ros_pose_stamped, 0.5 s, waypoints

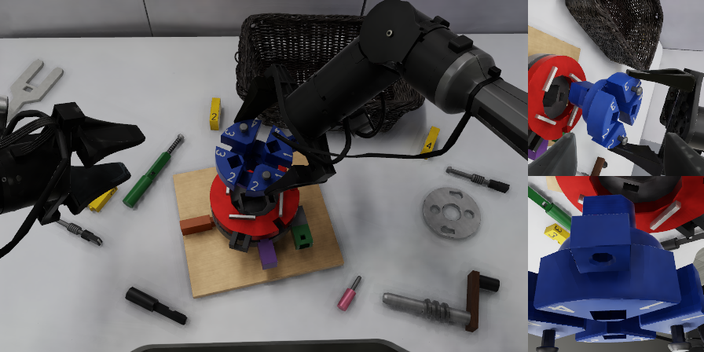R 314 6 186, -10 62 -77, -91 -37 -18, 93. L 268 149 259, 54 -69 -49, 28 -40 87, 46. Camera -9 9 698, 50 -1 -87, -1 -100 1
right_pose: {position: {x: 0.3142, y: 0.0061, z: 0.1860}, orientation: {x: -0.798, y: 0.500, z: 0.221, w: 0.253}}
right_gripper: {position: 0.0934}
left_pose: {position: {x: 0.2684, y: 0.1488, z: 0.2593}, orientation: {x: 0.820, y: 0.268, z: 0.172, w: 0.476}}
left_gripper: {position: 0.0464}

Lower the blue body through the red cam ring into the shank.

right_pose: {position: {x: 0.3137, y: 0.0072, z: 0.1773}, orientation: {x: -0.747, y: 0.584, z: 0.246, w: 0.203}}
right_gripper: {position: 0.0528}
left_pose: {position: {x: 0.2678, y: 0.1495, z: 0.2555}, orientation: {x: 0.823, y: 0.269, z: 0.168, w: 0.472}}
left_gripper: {position: 0.0469}
